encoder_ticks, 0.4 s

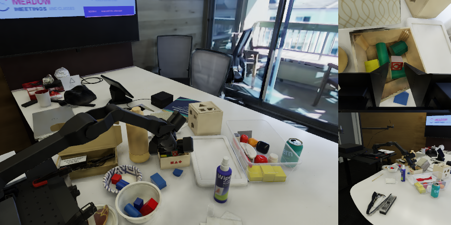R joints -1 168 132 -23 -12 -40, 635 29 52, 51 21 -83, 63 -75 20, 35. Camera 126 -509 638, 59 66 -46, 74 -67 -1
2041,3960,3554,1788,1908,1589,35

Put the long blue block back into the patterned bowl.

2040,3909,3513,1779,1908,1588,48
